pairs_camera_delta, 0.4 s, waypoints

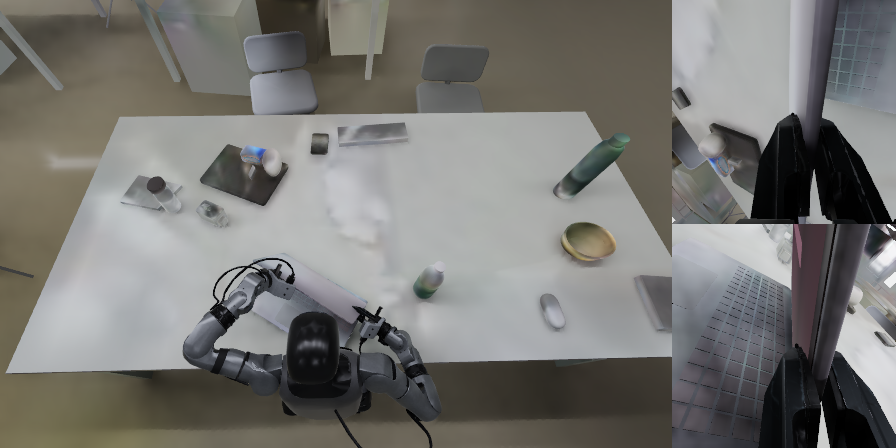R 60 283 1060, -79 -46 41, 43 -89 -16, 7. L -185 161 1033, 23 -3 97, -44 89 13, 6. Camera 1189, 1 -50 -87

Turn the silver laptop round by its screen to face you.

R: position x=+5 y=-29 z=+11 rotation rx=-0.7 ry=-5.4 rz=-9.3 grip=-7 | L: position x=-9 y=+25 z=-15 rotation rx=-3.7 ry=-1.1 rz=-10.8 grip=-6
